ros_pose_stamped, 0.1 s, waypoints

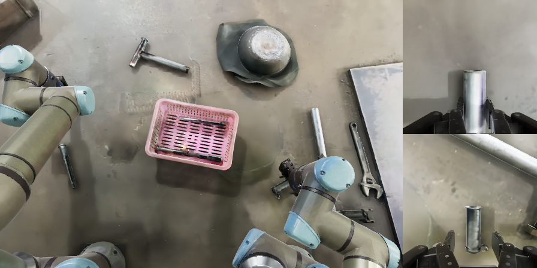R 265 -284 72, 0 0 -100, -86 -50 0, 54. L 536 463 22, 0 0 -100, 99 11 0, 31. Camera 196 -7 973, 24 0 -97, 2 -100 0
right_pose: {position: {x: 0.2650, y: -0.2844, z: 0.0719}, orientation: {x: -0.867, y: 0.498, z: 0.000, w: 0.003}}
right_gripper: {position: 0.0536}
left_pose: {position: {x: 0.5360, y: 0.4630, z: 0.0215}, orientation: {x: 0.666, y: 0.746, z: -0.001, w: 0.001}}
left_gripper: {position: 0.0305}

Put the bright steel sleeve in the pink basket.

right_pose: {position: {x: 0.2648, y: -0.2848, z: 0.0722}, orientation: {x: -0.864, y: 0.503, z: 0.002, w: 0.000}}
right_gripper: {position: 0.0532}
left_pose: {position: {x: 0.5359, y: 0.4632, z: 0.0211}, orientation: {x: 0.665, y: 0.747, z: -0.001, w: 0.001}}
left_gripper: {position: 0.0000}
